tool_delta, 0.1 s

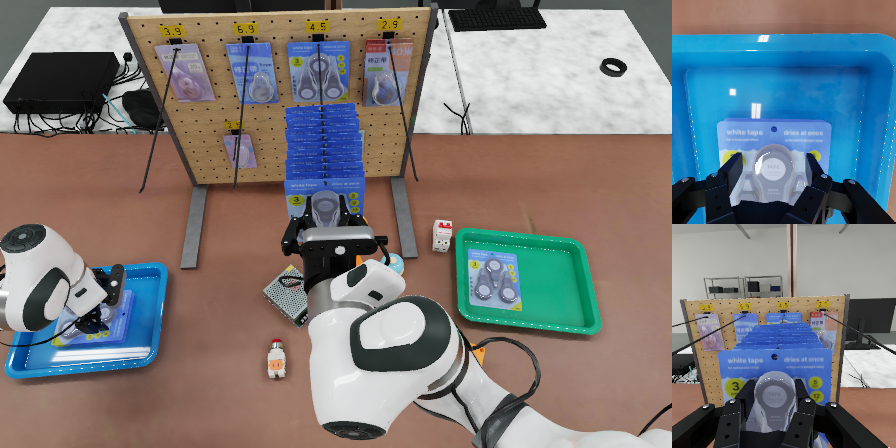R -16 566 408, -6 16 98, 100 0 6, 47. L -543 973 384, -4 100 -1, 8 -1 -100, 71. Camera 1010, 0 84 55, 100 0 0

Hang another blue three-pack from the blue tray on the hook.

R496500521499506500460 L500500500500500500459
